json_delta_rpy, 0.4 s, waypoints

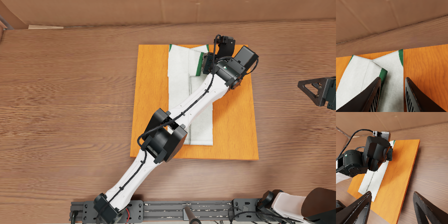R 302 -306 328, 58 53 -62, 27 -84 -46, 58. L 519 -96 123, 78 24 -58, 3 -94 -35, 33. Camera 45 32 888, 33 3 -94, -2 -100 -4

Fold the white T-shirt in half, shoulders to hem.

{"right": {"position": {"x": 35.0, "y": 46.2, "z": -25.2}, "rotation": {"roll": -5.2, "pitch": -1.5, "yaw": 8.0}, "grip": 0.26}, "left": {"position": {"x": -4.7, "y": -19.5, "z": 45.1}, "rotation": {"roll": -8.0, "pitch": -6.0, "yaw": 0.2}, "grip": 0.38}}
